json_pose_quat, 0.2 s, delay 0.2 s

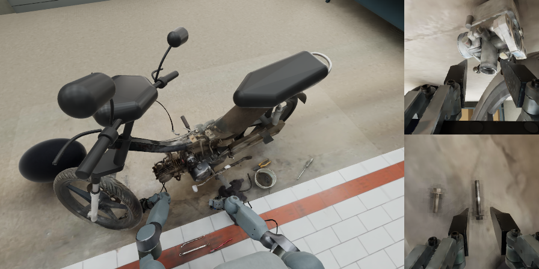R 468 -105 24, 38 24 -89, 91 -29 30, 25. L 555 420 87, 22 71 -67, -95 30 0, 35. Camera 112 74 1493, 53 -14 -83, -26 -96 0
{"right": {"position": [0.468, -0.105, 0.024], "rotation": [0.021, 0.770, 0.596, 0.228], "gripper": 0.025}, "left": {"position": [0.555, 0.420, 0.087], "rotation": [0.328, -0.541, 0.736, 0.241], "gripper": 0.035}}

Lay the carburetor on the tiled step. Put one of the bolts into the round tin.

{"right": {"position": [0.471, -0.100, 0.017], "rotation": [0.022, 0.770, 0.595, 0.228], "gripper": 0.012}, "left": {"position": [0.555, 0.427, 0.083], "rotation": [0.325, -0.545, 0.734, 0.240], "gripper": 0.028}}
